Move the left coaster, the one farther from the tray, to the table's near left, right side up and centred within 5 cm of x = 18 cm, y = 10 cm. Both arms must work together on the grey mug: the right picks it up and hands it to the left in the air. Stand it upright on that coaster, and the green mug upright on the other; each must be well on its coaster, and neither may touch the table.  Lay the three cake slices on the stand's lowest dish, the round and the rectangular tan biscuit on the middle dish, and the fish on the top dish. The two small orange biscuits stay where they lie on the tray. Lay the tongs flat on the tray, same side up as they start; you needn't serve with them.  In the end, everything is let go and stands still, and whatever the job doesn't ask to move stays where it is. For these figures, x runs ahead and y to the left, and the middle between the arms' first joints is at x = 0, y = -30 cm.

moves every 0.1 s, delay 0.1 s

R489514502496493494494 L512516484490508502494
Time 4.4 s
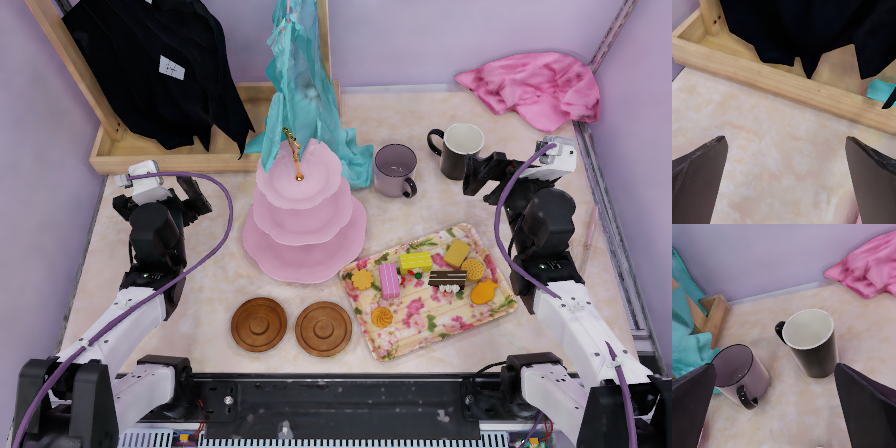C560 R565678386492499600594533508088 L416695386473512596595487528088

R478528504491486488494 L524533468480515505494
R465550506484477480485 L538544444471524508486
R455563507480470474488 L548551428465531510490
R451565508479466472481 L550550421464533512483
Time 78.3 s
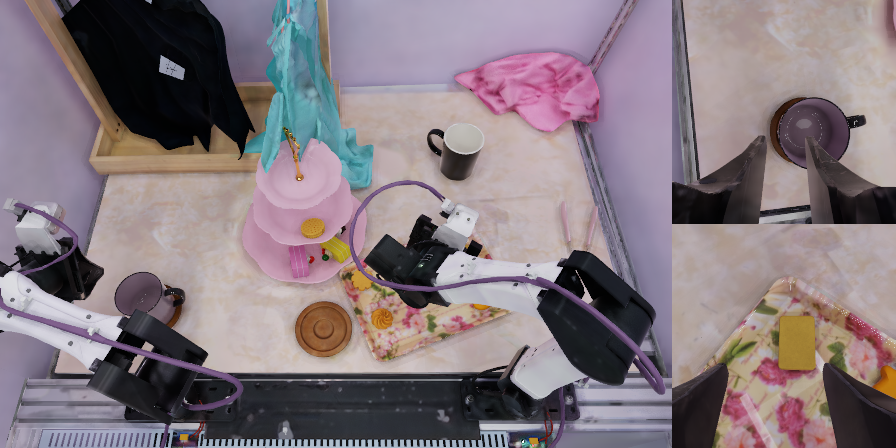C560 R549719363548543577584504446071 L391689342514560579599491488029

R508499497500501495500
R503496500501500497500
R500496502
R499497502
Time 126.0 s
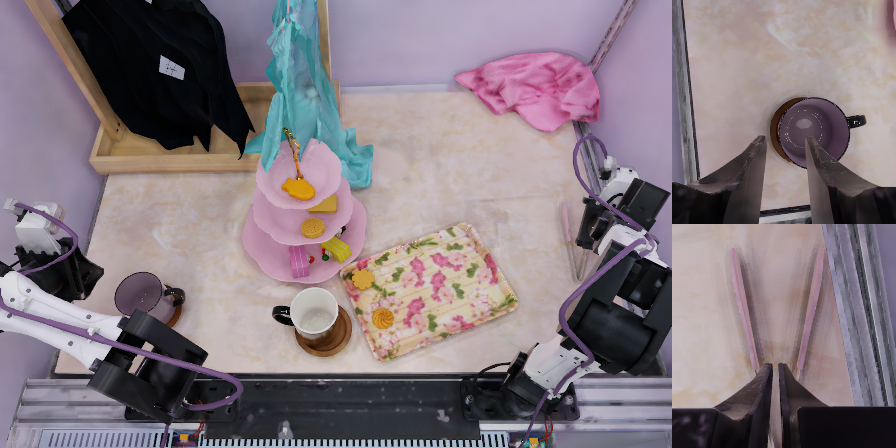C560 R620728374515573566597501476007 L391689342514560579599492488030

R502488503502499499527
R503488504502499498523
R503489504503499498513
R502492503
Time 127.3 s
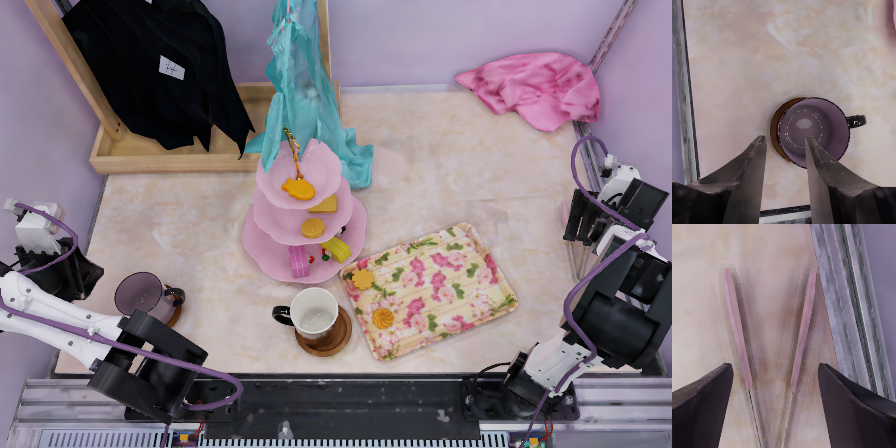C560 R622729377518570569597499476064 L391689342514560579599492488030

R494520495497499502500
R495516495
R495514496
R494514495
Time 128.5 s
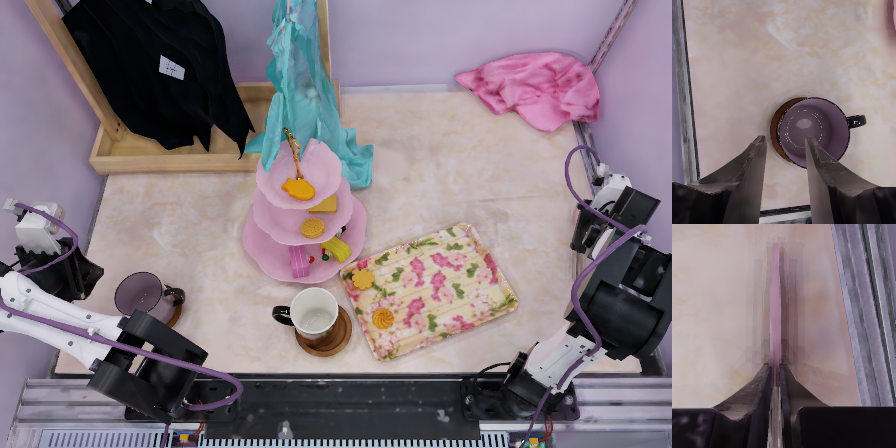C560 R620734376516572568597500478007 L391689342514560579599492488030

R500501499499500500493
R500501499499500500493
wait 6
R496491492496501503493
R491481486493501505493
R482466481492504505493
R475452479494507503493
R463451483502514497493
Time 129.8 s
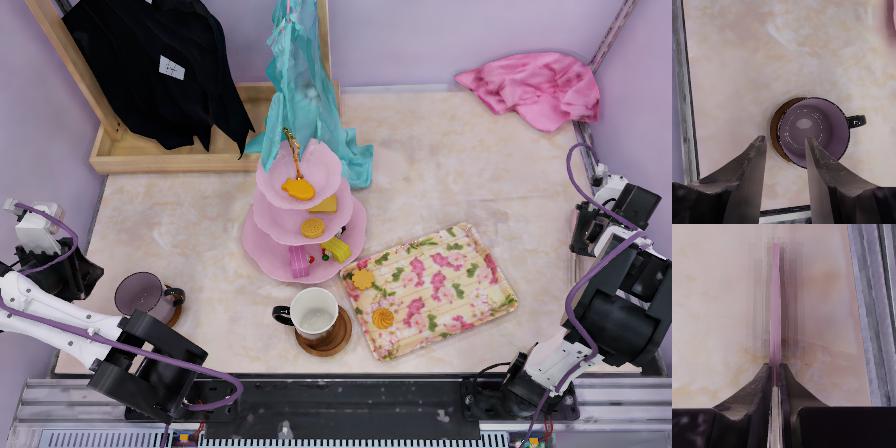C560 R616732372512577562598502478007 L391689342514560579599492488030

R456457485507520494493
R445476477506524494493
R440494465502526497493
R443500461501528498493
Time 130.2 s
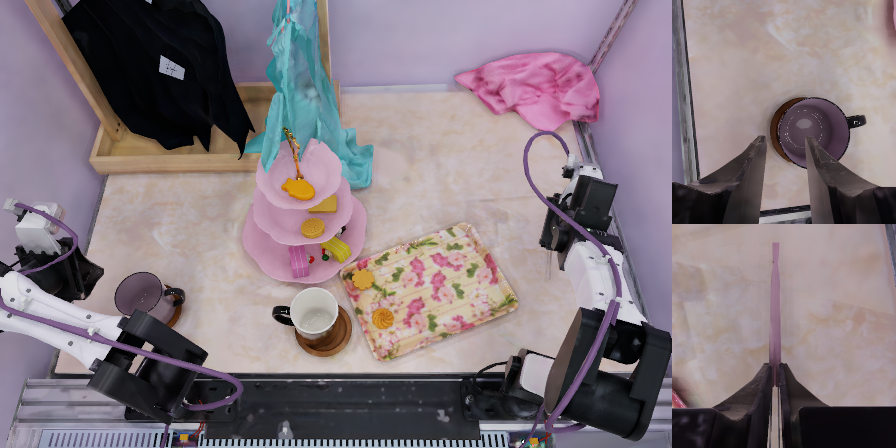C560 R597719368520573565596498473007 L391689342514560579599492488030

R447499462503529497493
R451495467506528497493
R453495470507527498493
R457494474507525499493
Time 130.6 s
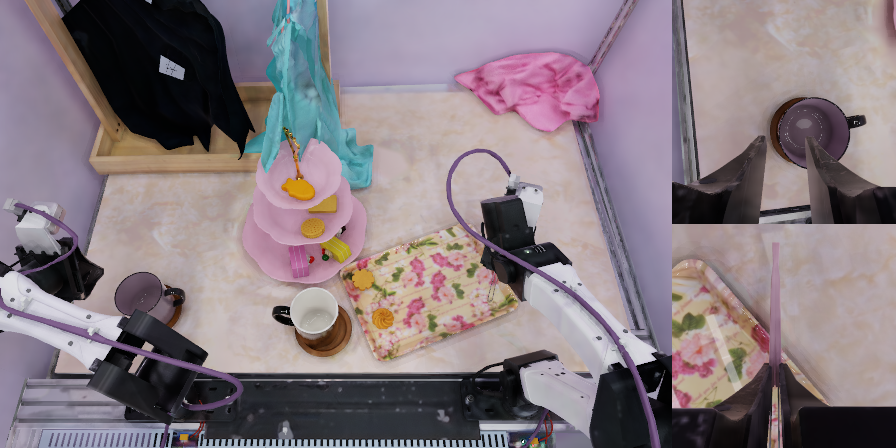C560 R572721358526574561594496465007 L391689342514560579599492488030

R457489480508524500493
R455488487510523501493
R453490489511521503493
R462504500511515505493
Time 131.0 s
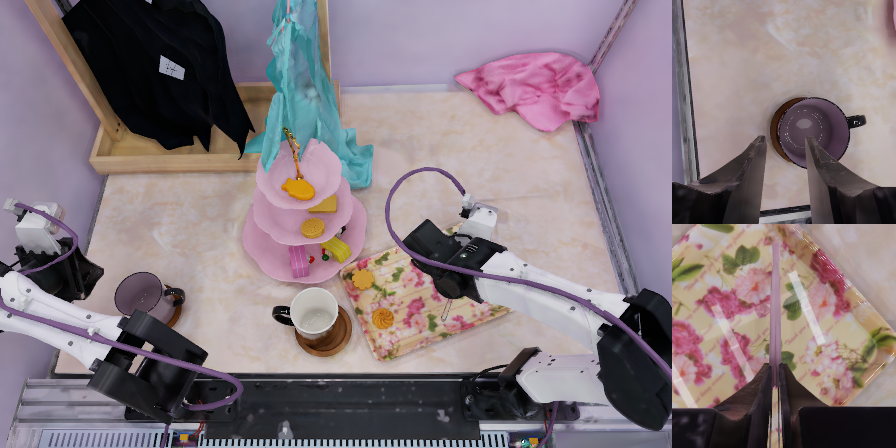C560 R552723350532575557590494457007 L391689342514560579599492488030

R471514510512509508493
R489516514511506506493
R498516513509505503493
R507514507506504499493
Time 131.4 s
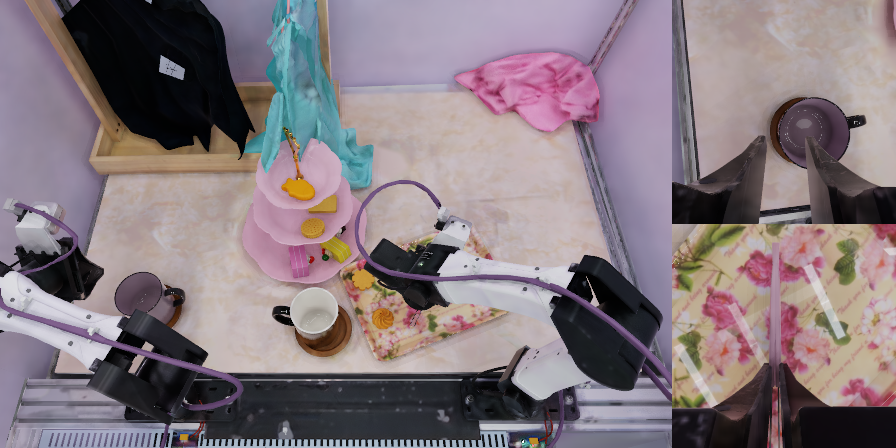C560 R542729349531575558588500453007 L391689342514560579599492488030

R510512505505504497493
R510506505505504497493
R509501506506504498493
R508498505505503498493
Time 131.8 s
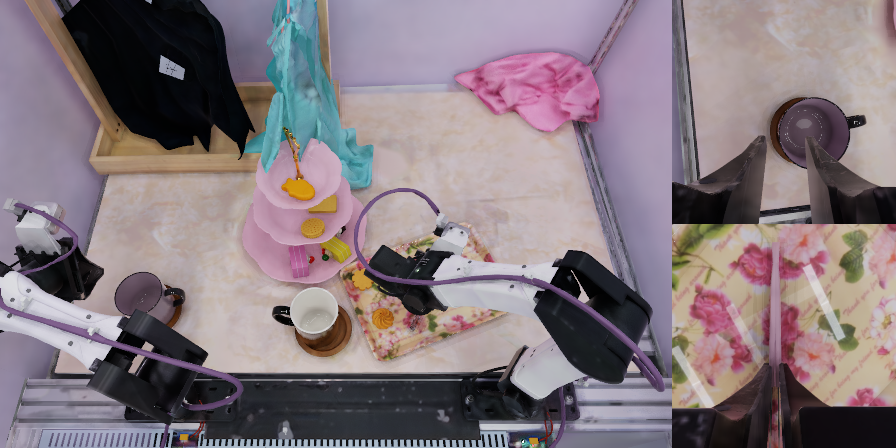C560 R542733349532575558588499453007 L391689342514560579599492488030

R508498504505503498493
R508498503504503498540
R509498503504504498540
R508498503504503498540
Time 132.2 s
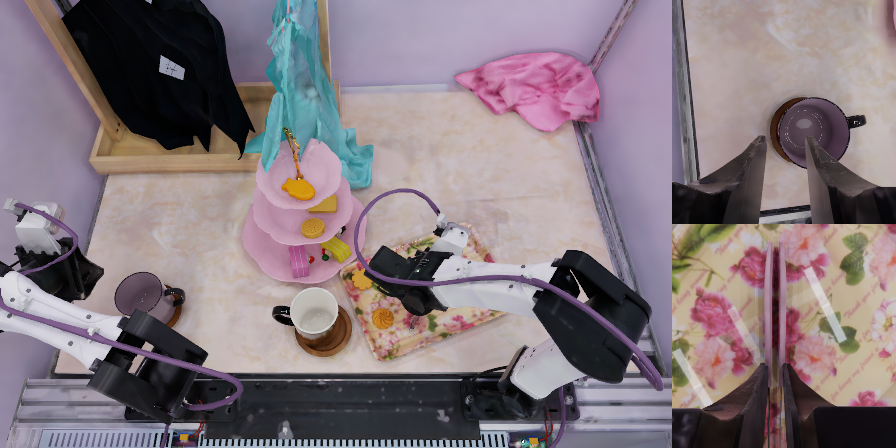C560 R542733349533574559588499452012 L391689342514560579599492488030

R506497504503502499517
R504497503502501499514
R502498502501501500508
R501498502
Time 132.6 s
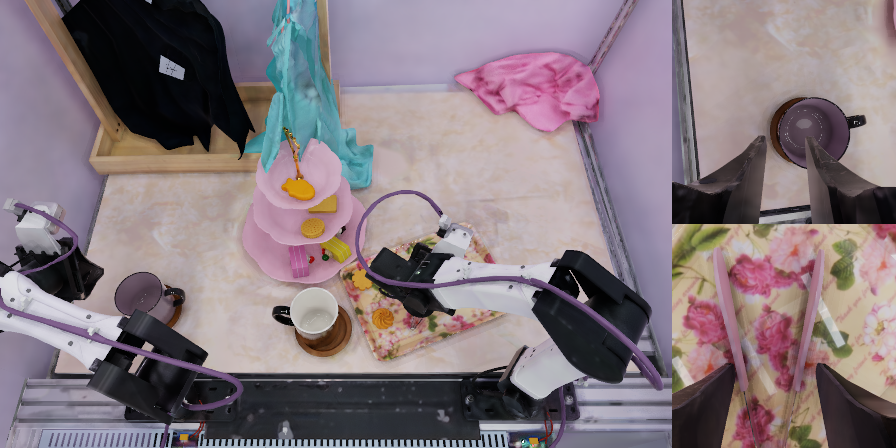C560 R544733349535572560587499451061 L391689342514560579599492488030

R500498501
R500498501
R506483495498500497500
R513467490495500494500
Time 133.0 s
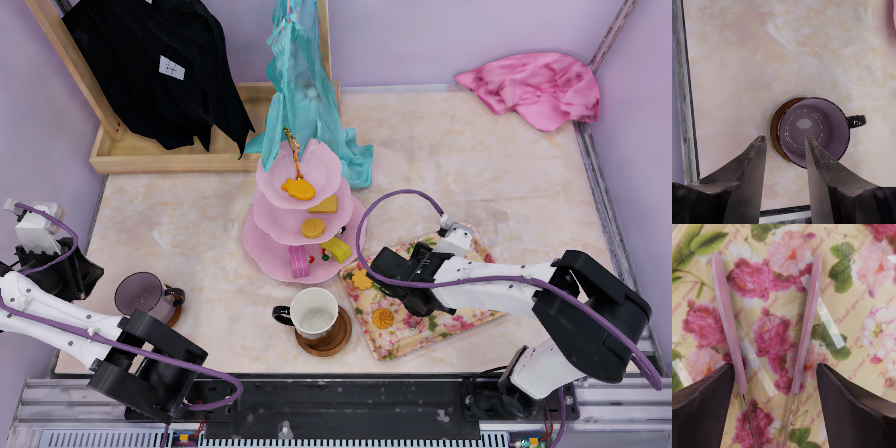C560 R544733350536572560587499450062 L391689342514560579599492488030

R514446489495500493500
R511431491495500494500
R501436498499500499500
R493447504502500502500
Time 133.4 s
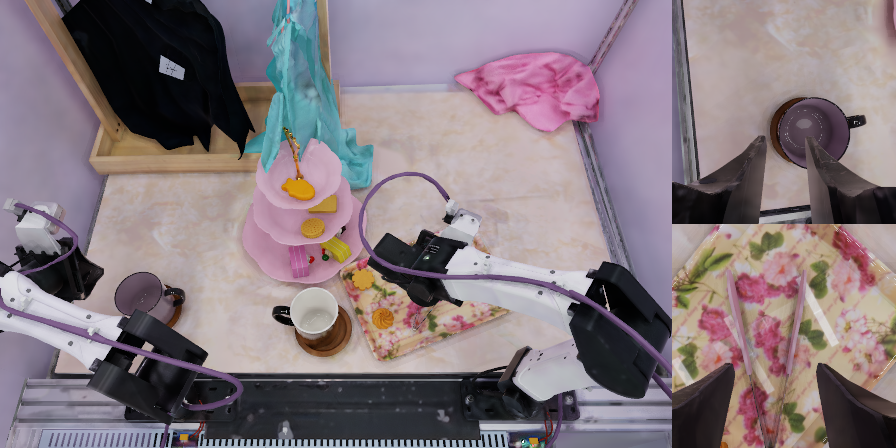C560 R545718349536572560586498450062 L391689342514560579599492488030

R496470502
R498485499
R500494497
R500496497
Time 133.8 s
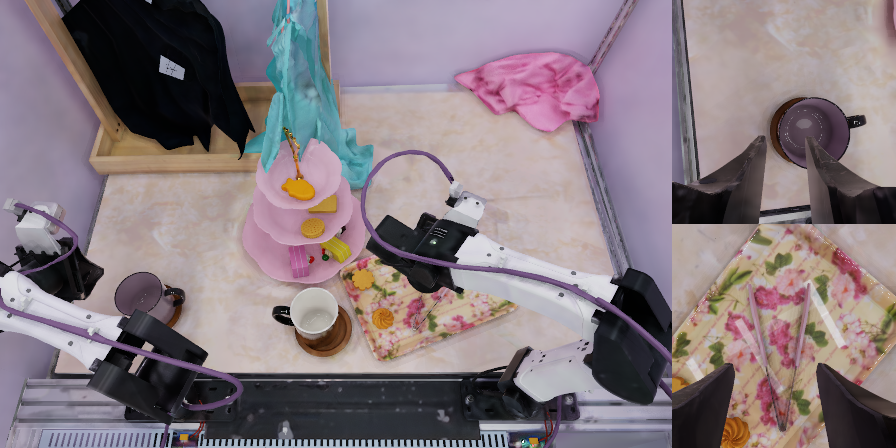C560 R544709351535571561586501449062 L391689342514560579599492488030

R498496499
R497496499
R496496500
R497496500
